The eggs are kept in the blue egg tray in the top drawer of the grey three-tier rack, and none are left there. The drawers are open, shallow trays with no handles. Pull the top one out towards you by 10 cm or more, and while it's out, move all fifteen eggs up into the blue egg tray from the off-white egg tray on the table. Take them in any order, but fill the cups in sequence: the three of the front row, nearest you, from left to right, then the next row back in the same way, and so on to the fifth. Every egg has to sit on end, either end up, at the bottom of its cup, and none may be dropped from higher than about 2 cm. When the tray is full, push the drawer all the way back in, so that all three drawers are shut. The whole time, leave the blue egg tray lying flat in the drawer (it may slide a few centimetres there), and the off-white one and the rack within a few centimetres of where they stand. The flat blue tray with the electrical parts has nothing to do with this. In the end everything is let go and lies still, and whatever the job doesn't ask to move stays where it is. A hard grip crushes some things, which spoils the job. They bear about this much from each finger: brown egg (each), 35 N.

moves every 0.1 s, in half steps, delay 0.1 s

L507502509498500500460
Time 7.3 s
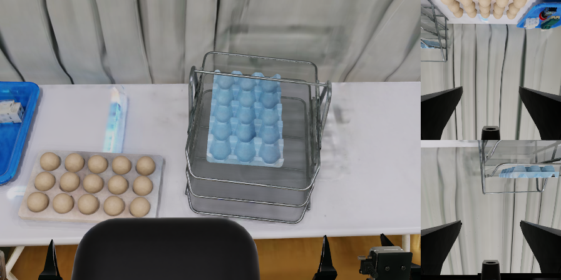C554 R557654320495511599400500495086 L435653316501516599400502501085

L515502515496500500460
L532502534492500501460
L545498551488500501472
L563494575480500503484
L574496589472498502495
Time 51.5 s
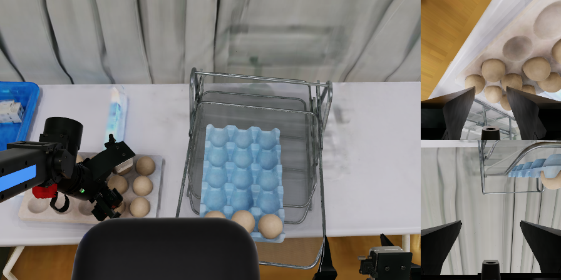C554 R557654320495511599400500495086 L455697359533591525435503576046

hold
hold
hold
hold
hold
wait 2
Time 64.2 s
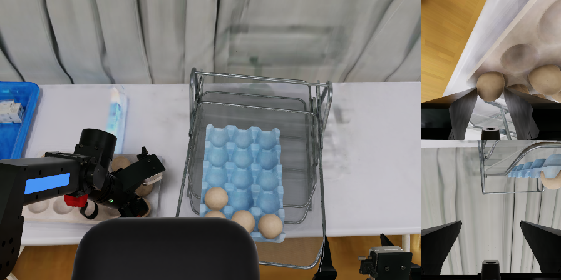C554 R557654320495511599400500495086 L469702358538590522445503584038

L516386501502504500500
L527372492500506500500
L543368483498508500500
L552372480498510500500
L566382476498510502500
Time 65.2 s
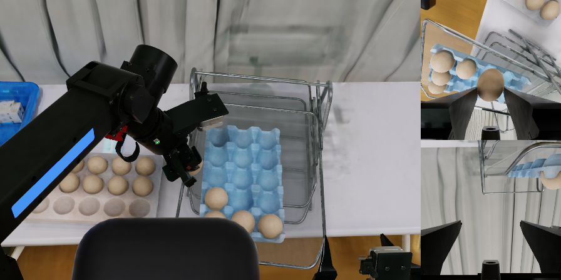C554 R557654320495511599400500495086 L502653352542589517461501592038

L597512465498502504500
L574524467500500502500
L543522483
L527518492
L510508501
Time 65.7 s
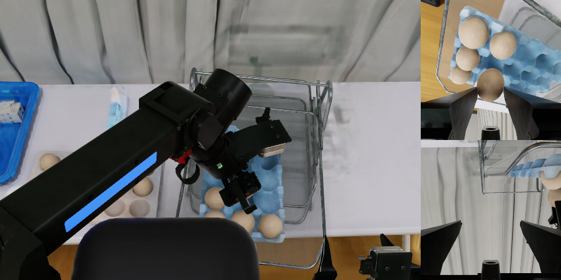C554 R557654320495511599400500495086 L518658344542590513464503593038

L504500506
L502496506
L502496506
L502496504
L500496504
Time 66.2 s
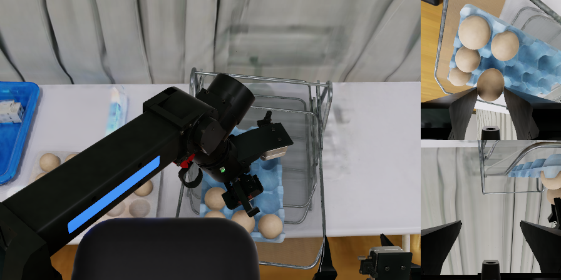C554 R557654320495511599400500495086 L519659344541590514463502593038

L500496504
L500496502
L500496502
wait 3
L502514500
L502528500
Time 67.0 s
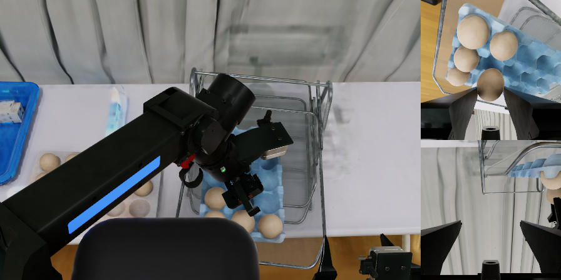C554 R557654320495511599400500495086 L519659344541590515463501593038

L500540500
L500542500
L502532502
L502522502
L500514502
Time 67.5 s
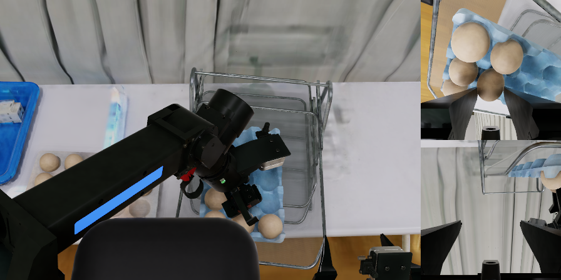C554 R557654320495511599400500495086 L519666344542590516463501593038

L498512500
L498508498
L498508498
L498508498
L500508498
L500506498
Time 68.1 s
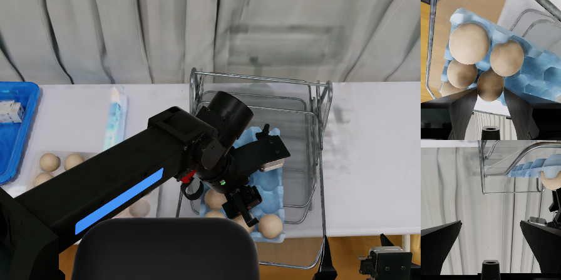C554 R557654320495511599400500495086 L519667344541590516463501593038

L500504500
hold
hold
hold
hold
L500500500500502500514
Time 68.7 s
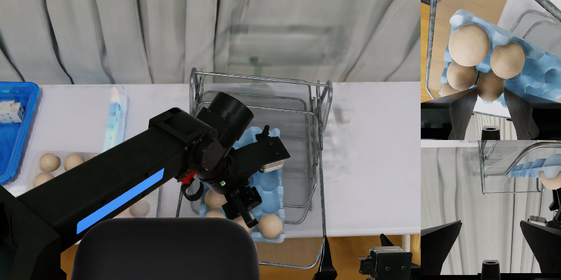C554 R557654320495511599400500495086 L519667344541590515463501593038

L500500500500502500507
hold
hold
hold
hold
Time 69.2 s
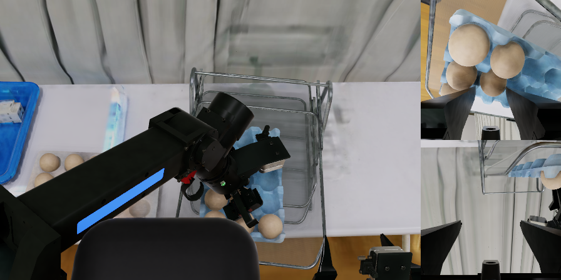C554 R557654320495511599400500495086 L519667344541590515463501593045

hold
L500488500
L502474502
L483456507500498498500
L463446511
L414470522502494498500
L380498530504494496500
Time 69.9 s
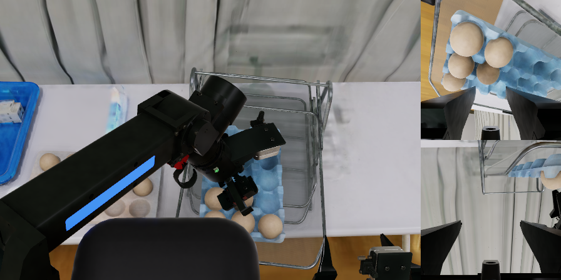C554 R557654320495511599400500495086 L512659347543589516461502592045

L363528535504492494500
L367538535507494492500
L375536535507494490500
L377534538509494491500
L377538536509494491500
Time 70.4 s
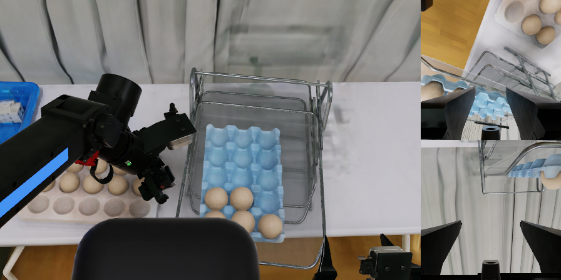C554 R557654320495511599400500495086 L478668355545587521453503588045

L377542536509494491500
L379548536509494489500
L379554534507494490500
L382556532507494490500
L384558532507494490500
